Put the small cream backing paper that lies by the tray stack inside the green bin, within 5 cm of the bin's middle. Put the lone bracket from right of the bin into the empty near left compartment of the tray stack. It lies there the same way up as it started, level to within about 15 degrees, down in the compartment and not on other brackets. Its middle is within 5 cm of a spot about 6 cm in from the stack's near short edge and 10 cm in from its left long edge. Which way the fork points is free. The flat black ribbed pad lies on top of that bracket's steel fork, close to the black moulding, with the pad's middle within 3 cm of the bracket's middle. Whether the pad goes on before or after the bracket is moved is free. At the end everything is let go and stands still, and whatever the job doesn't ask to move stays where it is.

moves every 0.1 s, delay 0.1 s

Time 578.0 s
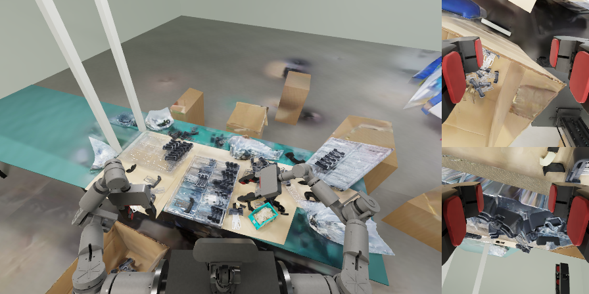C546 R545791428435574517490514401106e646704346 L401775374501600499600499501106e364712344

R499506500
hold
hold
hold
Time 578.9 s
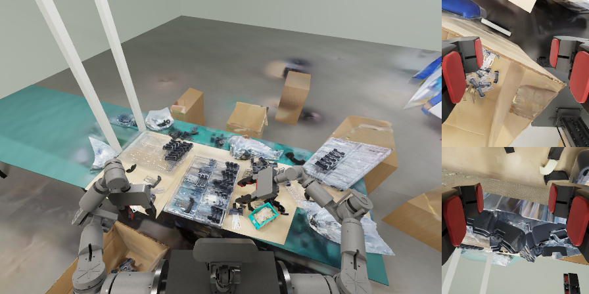C546 R544796428441578518483509402106e642705348 L401775374501600499600499501106e364712344

R497508502496505496500
R496508501496505496500
R496508501496505495500
R495510500497505496500
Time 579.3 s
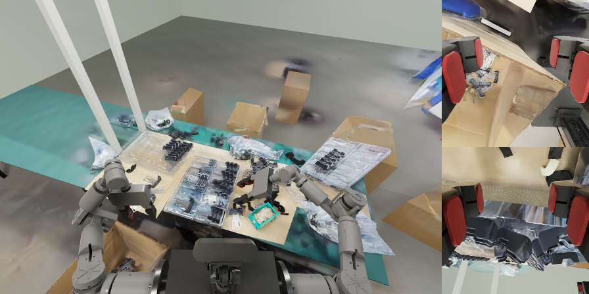C546 R542800429447583518476505403106e637703350 L401775374501600499600499501106e364712344

R495511500497504497500
R496514500498502498500
R495515500
R497510500
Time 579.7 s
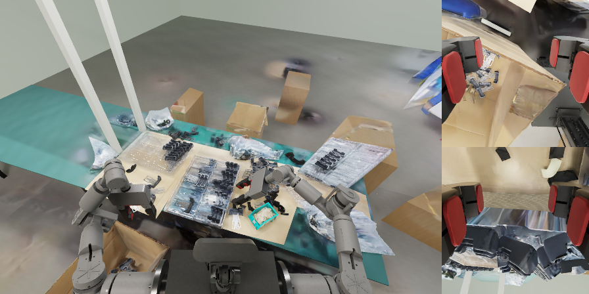C546 R540805429450585517472503404106e632703352 L401775374501600499600499501106e364712344

R500505499
R503503500
R505502502
R506501503
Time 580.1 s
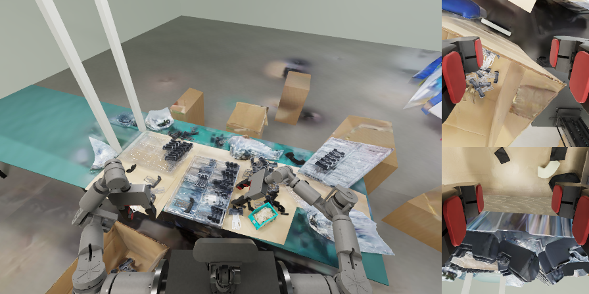C546 R540805430450584518471503404106e631704352 L401775374501600499600499501106e364712344

R508501504
R508501505
R508501506
R508501506
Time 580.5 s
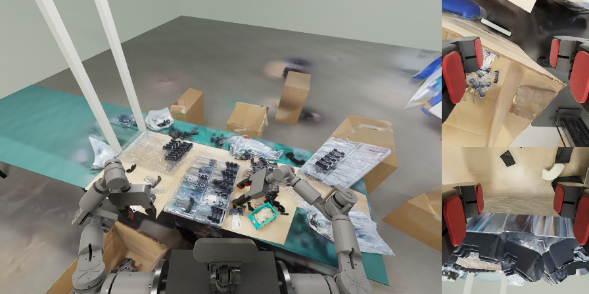C546 R543806432450585518472503404106e631705352 L401775374501600499600499501106e364712344

R507501505
R505500504
R503500503
R502500501
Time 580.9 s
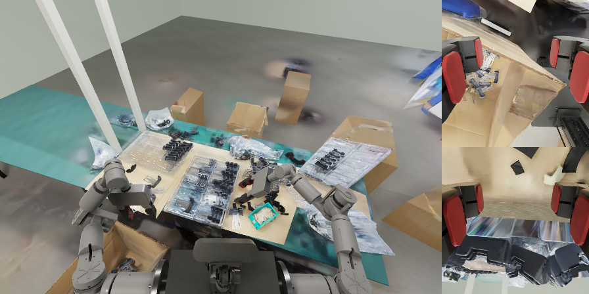C546 R545806434450585518471503404106e630705352 L401775374501600499600499501106e364712344

hold
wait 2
R503500498
R506500496
R504498496
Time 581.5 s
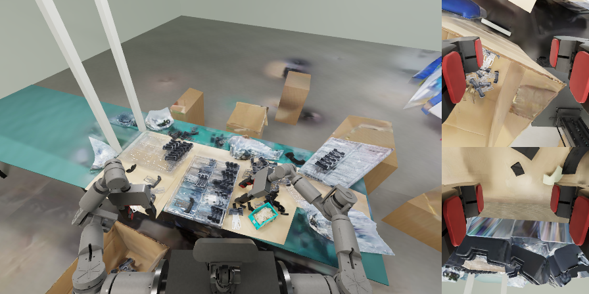C546 R546806433450585518472503404106e631704352 L401775374501600499600499501106e364712344

R501496497
R501482496499504499500
R503468496498508499500
R504467495498511499500
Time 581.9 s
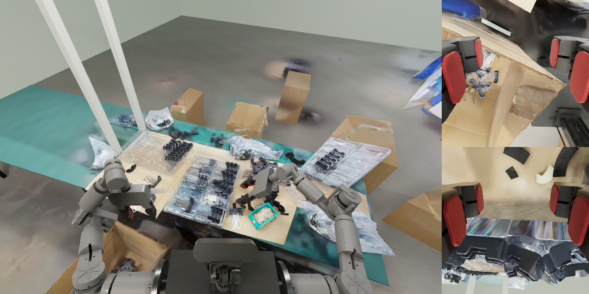C546 R547799431452586518467502406106e635700351 L401775374501600499600499501106e364712344

R506471495498513498500
R507481494497513498500
R506489494497513498500
R506492494497513498500
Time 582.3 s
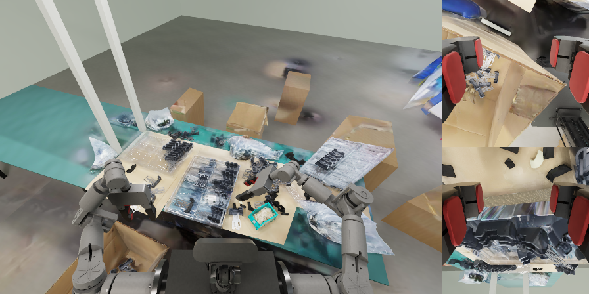C546 R549791429458588524449499414106e639693350 L401775374501600499600499501106e364712344

R506495494497513498500
R506495494498513498500
R506496494497513498500e498483499
R506496494497513498500e495483500
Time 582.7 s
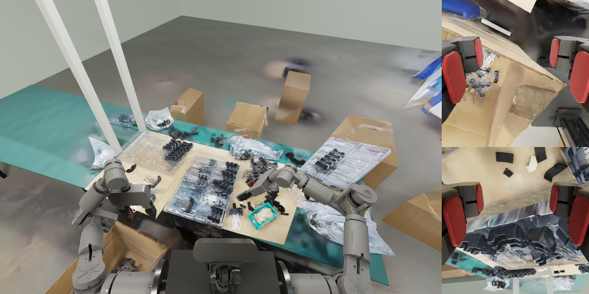C546 R553789426467590527433498426106e640687349 L401775374501600499600499501106e364712344

R506496494497513498500
R505497494497512498500
R504497494497513498500
R502498495497513498500
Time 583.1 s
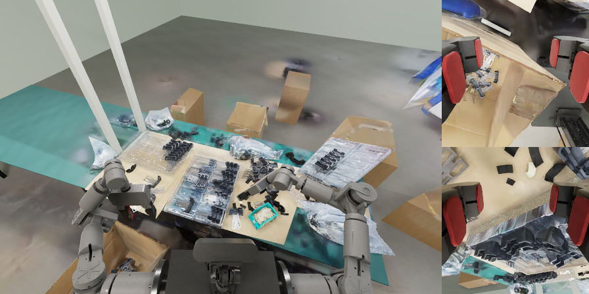C546 R555787423475592529420497440106e636682350 L401775374501600499600499501106e364712344

R501499497498513498500
R500500497497513498500
R499501498497513498500
R497501498497512498500
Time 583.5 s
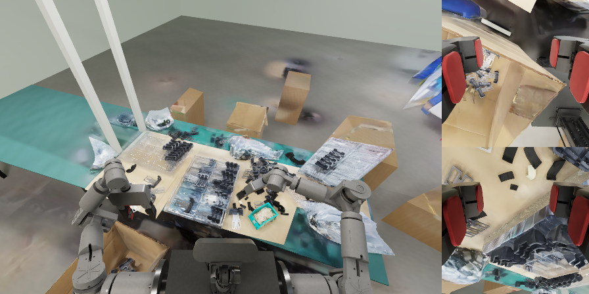C546 R555787422483594529410497457106e629680351 L401775374501600499600499501106e364712344

R498501498497512498500
R498501498497513498500
R497501499497513498500
R497501499497513498500
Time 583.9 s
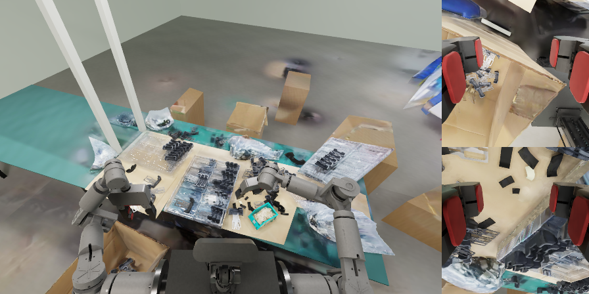C546 R554788422492596527403499475106e620679353 L401775374501600499600499501106e364712344

R498501498497513498500
R497504499498507499500
R496506500
R497509500
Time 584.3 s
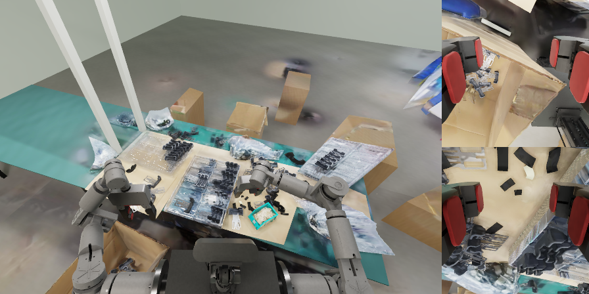C546 R553789422496597525401500486106e612680354 L401775374501600499600499501106e364712344

R499512500
R500511500
R500510500
R500505500
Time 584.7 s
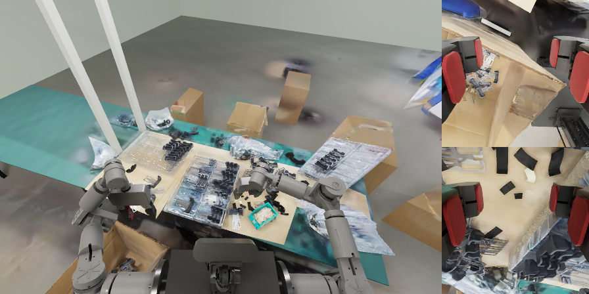C546 R553793422496597525401500486106e612681354 L401775374501600499600499501106e364712344

Re498496499
hold
hold
hold
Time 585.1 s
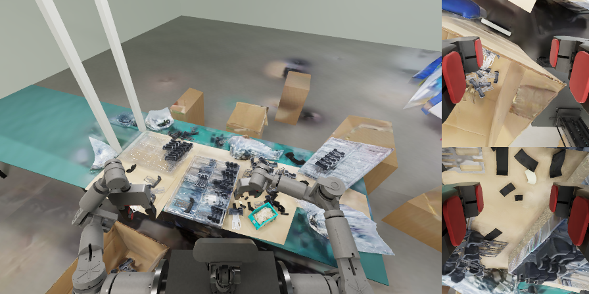C546 R553794422497597525401500486106e612681354 L401775374501600499600499501106e364712344

hold
R498506499500500500482
R496512499500500500482
R495515499
R496512499
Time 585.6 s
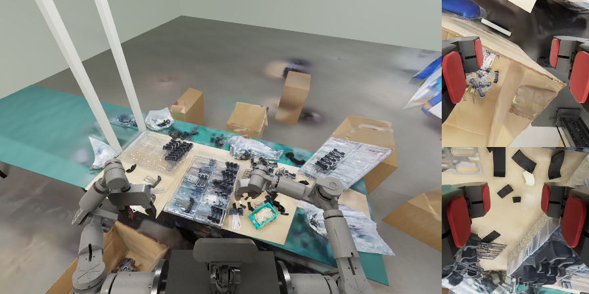C546 R552798421496597525401500486091e611683354 L401775374501600499600499501106e364712344

R496511500500500500476
R495512502501500500479
R496514502500500500509
R494512502500500500483
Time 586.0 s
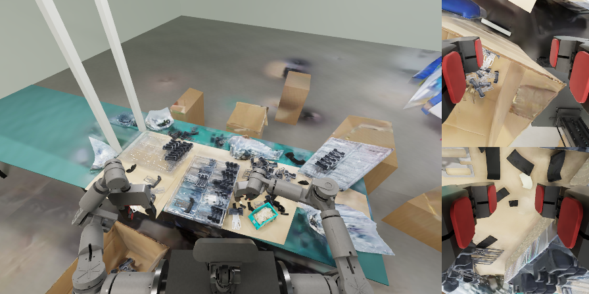C546 R550803422496597526401500487070e609686355 L401775374501600499600499501106e364712344

R492511502500500500479
R491511503
R494508502500500500506
R495508501500500500487
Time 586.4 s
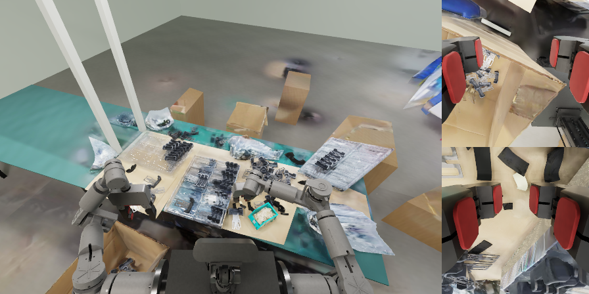C546 R547807423496597526401500487050e606689355 L401775374501600499600499501106e364712344

R494510502500500500490
R497508501
R501506500500500500496
R502505501500500500480
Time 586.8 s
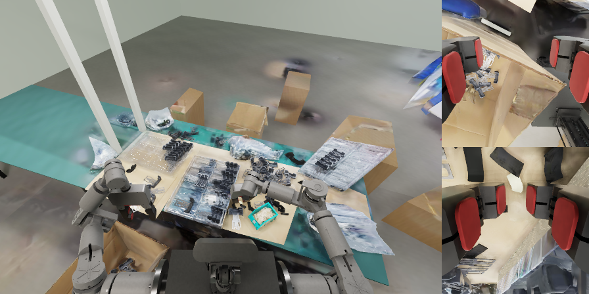C546 R546810423496597526401500487032e604691355 L401775374501600499600499501106e364712344

R502504501500500500491
R503505500500500499483
R503506500500500500482
R503505501
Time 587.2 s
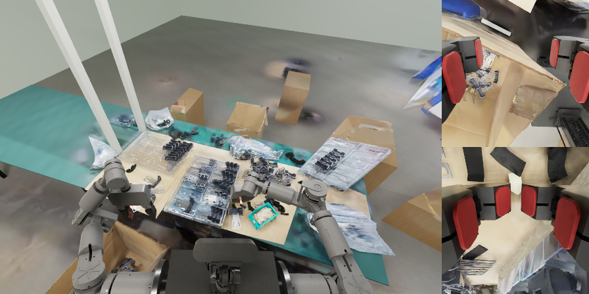C546 R548812424498597526401501487003e604692355 L401775374501600499600499501106e364712344

R499508499
R501501500
R503494501
R504486501
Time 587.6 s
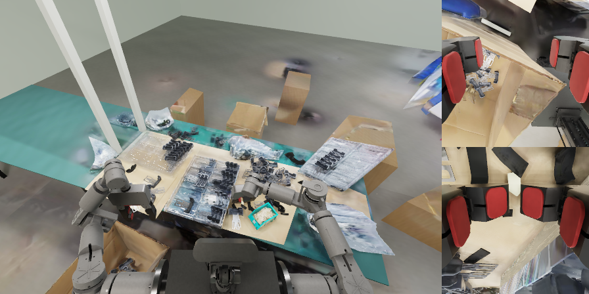C546 R548813424496597526401500486003e605692355 L401775374501600499600499501106e364712344

R505478503
R502470502
R500464501
R500478500
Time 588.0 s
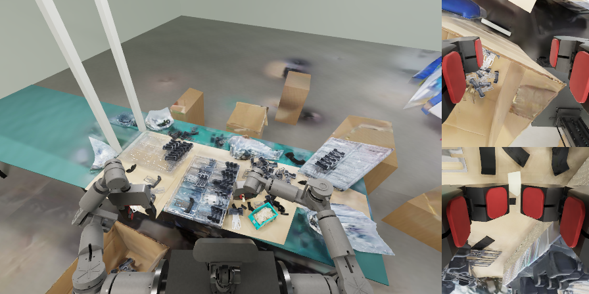C546 R549801424496597526401500486003e606687355 L401775374501600499600499501106e364712344

R500495500
hold
hold
hold
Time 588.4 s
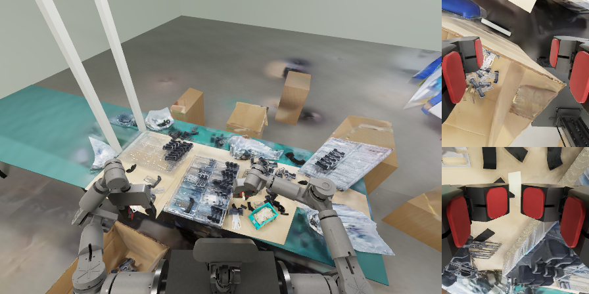C546 R549799425496596526401500486002e607685355 L401775374501600499600499501106e364712344

hold
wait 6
R506487495500498500498
R513474490499495500498
R524471480499492500498
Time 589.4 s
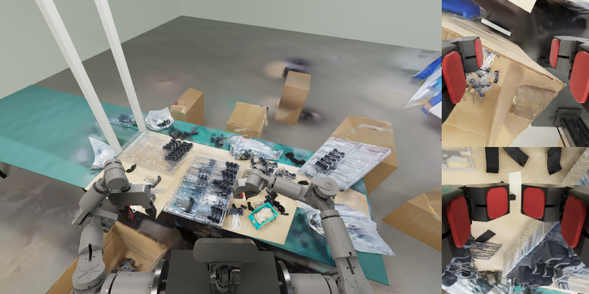C546 R551794422495597525402500483002e613682354 L401775374501600499600499501106e364712344

R531472471499489499498
R536483465499487499498
R538494461498486500498
R537500462498487500498
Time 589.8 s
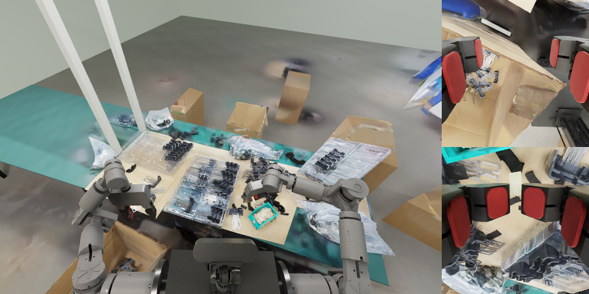C546 R566787407492597521407500464002e631674349 L401775374501600499600499501106e364712344

R534501464498488499498e543490478
R524509475499491499498e528495485
R514517485500495500498
R508524493
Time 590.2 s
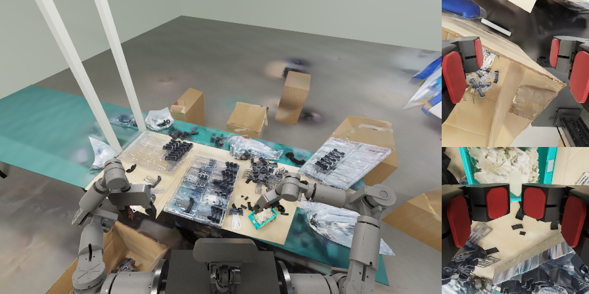C546 R576790396490598519413500452002e645673343 L401775374501600499600499501106e364712344

R501527498
R500516500
R500504500
hold
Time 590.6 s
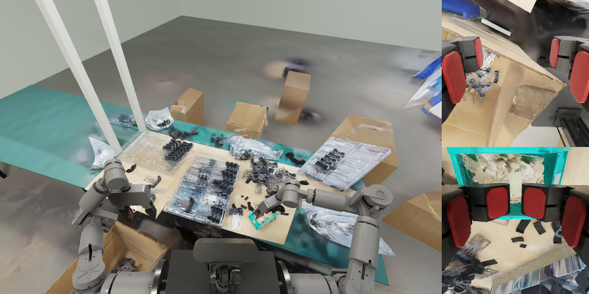C546 R577798395490598518413500451002e647676343 L401775374501600499600499501106e364712344

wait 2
R500499500500500500514
R500499500500500500507
R500498500500500500533
R500496500500500500534
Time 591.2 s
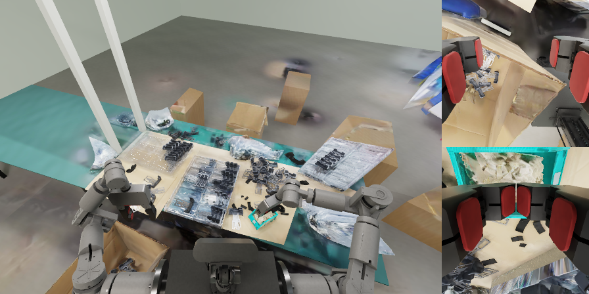C546 R577797395490598518413500451032e647675343 L401775374501600499600499501106e364712344

R500483500500500500519
R500470500500500500517
R492472511502506501540
R484479522504513502540
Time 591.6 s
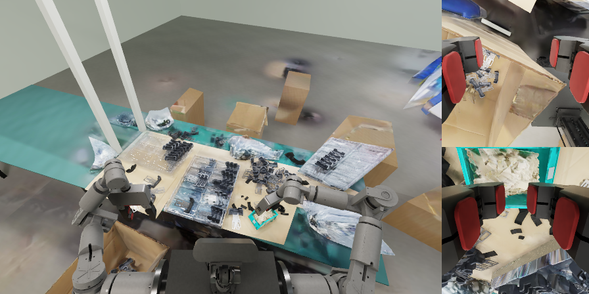C546 R576788397490598520411501455080e645672343 L401775374501600499600499501106e364712344

R479489527506516502526
R477497528506517501523
R476500530506517501506
R476501529506517502500
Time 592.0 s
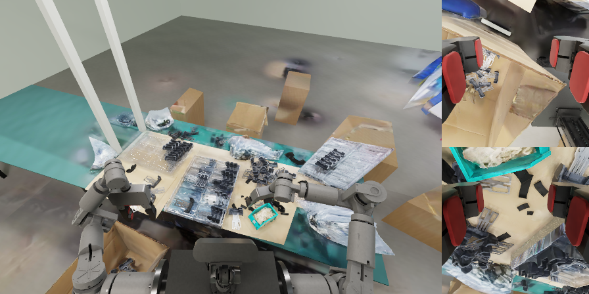C546 R566785409494595531402501479106e634671347 L401775374501600499600499501106e364712344

R480507524506514501500
R484513520505511501500e471504508
R491520511502506501500e483506506
R497524502
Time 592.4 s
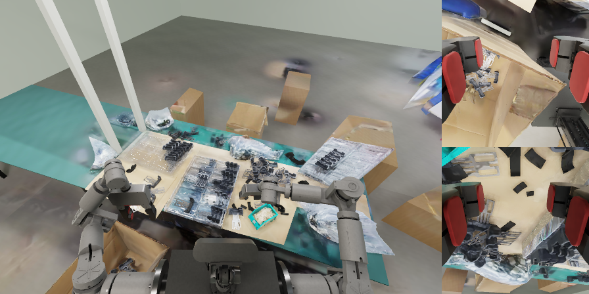C546 R559790418498593538400500495106e624672351 L401775374501600499600499501106e364712344

R499515499
R500504500
hold
hold
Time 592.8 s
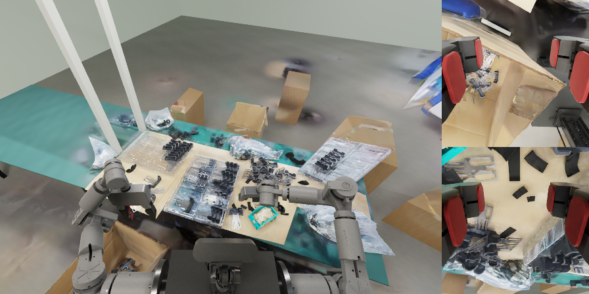C546 R560794418498593537400500496106e623675352 L401775374501600499600499501106e364712344

hold
R500506500500500500482
R501512501500499500482
R501515501
R501512501500499500505
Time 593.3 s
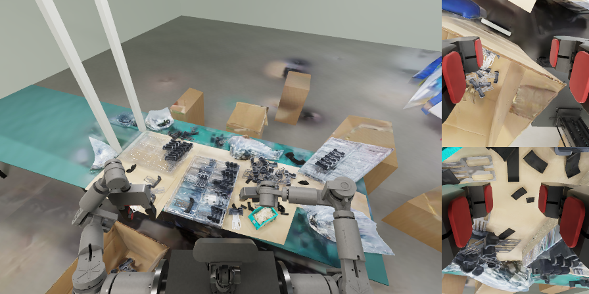C546 R560798418498593537400500495089e623677352 L401775374501600499600499501106e364712344

R500512500500499500481
R500513500500500500476
R500513500
R500513500500500500489
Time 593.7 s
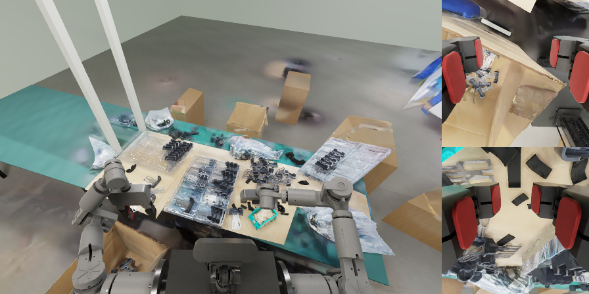C546 R560803418498593537400500494069e623680353 L401775374501600499600499501106e364712344

R500514500500500500479
R500511500
R500510500500500500496
R501511500500500500493
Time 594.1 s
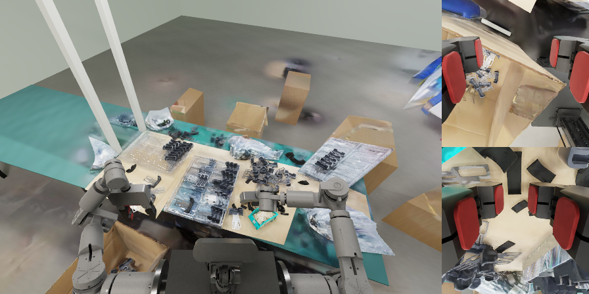C546 R560808418497593537400500494040e622683353 L401775374501600499600499501106e364712344

R500509500500500500495
R500506500500500500494
R500504500500500500496
R500505499
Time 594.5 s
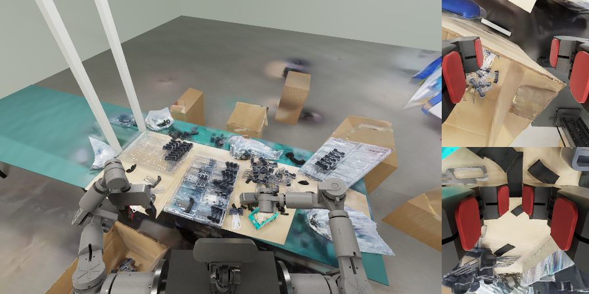C546 R560810419497592538400500494024e622684354 L401775374501600499600499501106e364712344

R500505500500500500488
R500503500500500500483
R499509497
R500503498
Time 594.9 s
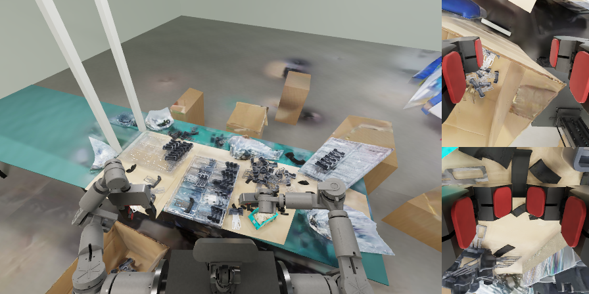C546 R560812419498593538400500495003e622685354 L401775374501600499600499501106e364712344

R500497504
R499494508
R499487509
R499482510
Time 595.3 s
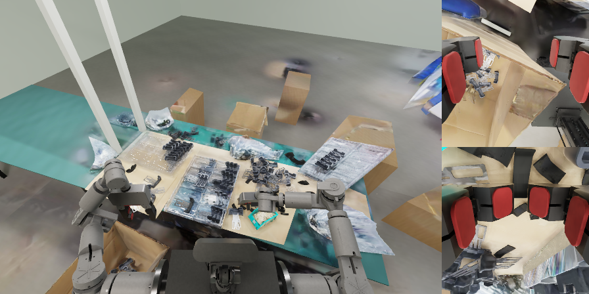C546 R560810421497593537400499494003e622684354 L401775374501600499600499501106e364712344

R500472506
R500464502
R500478501
R500495501
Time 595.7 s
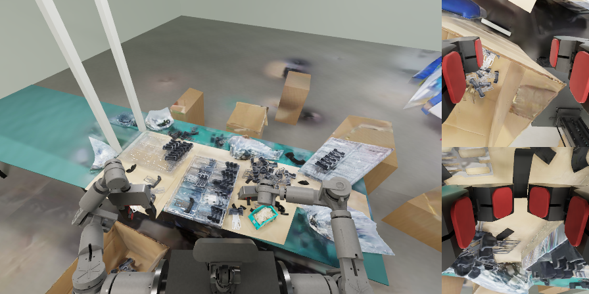C546 R559798423497592538400499494003e621679353 L401775374501600499600499501106e364712344

hold
hold
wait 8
R497485499501496501498
R494470499502493502498
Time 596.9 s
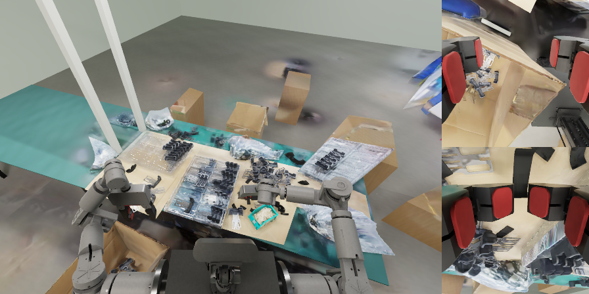C546 R559797422496593537400499492003e623676352 L401775374501600499600499501106e364712344

R491455499504490502498
R489446498504488503498
R479446499505485504498
R469449499506483504498
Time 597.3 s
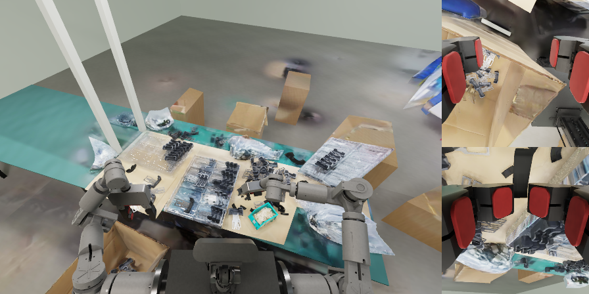C546 R554776422485590542404496474003e629669348 L401775374501600499600499501106e364712344

R456466498506482504498
R444482499506482504498
R440493499505482504498e484503506
R437498498505482504498e480506508
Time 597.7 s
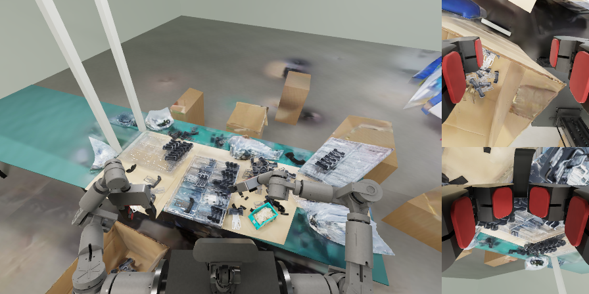C546 R531766421468585543415494448003e629668347 L401775374501600499600499501106e364712344

R437499499505483504498
R437500498505483504498
R438500498506483503498
R437500498506483503498
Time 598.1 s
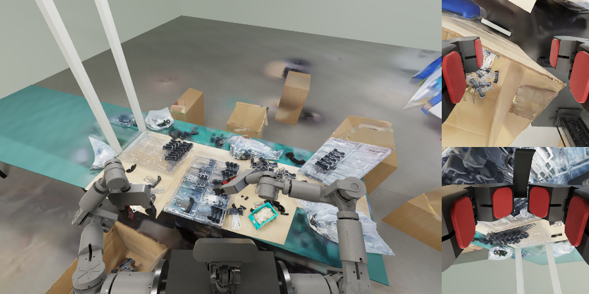C546 R505766421454579539431496427003e619673351 L401775374501600499600499501106e364712344

R437500498505483504498
R437500498505482504498
R441503498504485504498
R445506497503487503499
